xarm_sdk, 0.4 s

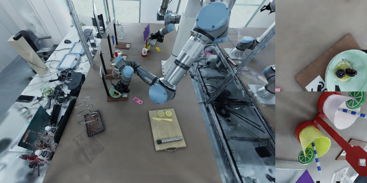R 267 -341 188, 61 -43 -67, 79 39 47, 28. L 552 463 112, 24 -11 -96, 84 -47 27, 25. Camera 403 1107 996, 1 -59 -80, -100 -4 2
right.set_servo_cartesian([266.9, -340.6, 188.4, 145.0, 35.5, 94.2])
right.set_gripper_position(271)
left.set_servo_cartesian([551.9, 462.7, 112.2, 164.6, -1.1, 60.9])
left.set_gripper_position(245)

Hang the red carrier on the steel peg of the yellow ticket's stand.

right.set_servo_cartesian([253.5, -323.9, 193.7, 130.9, 19.5, 72.0])
right.set_gripper_position(267)
left.set_servo_cartesian([551.9, 462.7, 112.0, 164.6, -1.2, 60.9])
left.set_gripper_position(253)
